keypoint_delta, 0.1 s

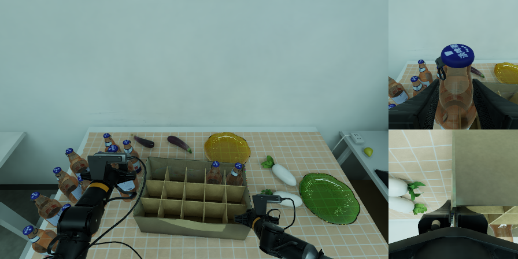R 216 757 323, 3 77 63, -100 0 5, 4. L -228 517 380, 1 35 94, 100 0 -1, 43. Camera 905, 1 71 71, 100 -1 0

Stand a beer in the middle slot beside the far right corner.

R500500500495500501504500500 L554489511508495491596496499
